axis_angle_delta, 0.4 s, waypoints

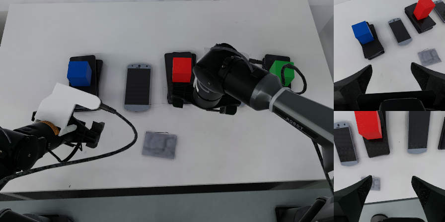R 263 -82 116, 15 0 -99, -16 -99 -2, 93. L 230 196 118, 52 -21 -83, -38 -93 0, 93. Camera -13 11 728, 40 -2 -92, -2 -100 1

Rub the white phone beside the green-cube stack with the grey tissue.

right position: -5.1 9.0 -3.7; rotation: -0.33 0.86 -0.39 3.0; gripper: 9.3
left position: 0.0 0.0 0.0; rotation: 0.44 -0.76 -0.47 0.1; gripper: 9.4
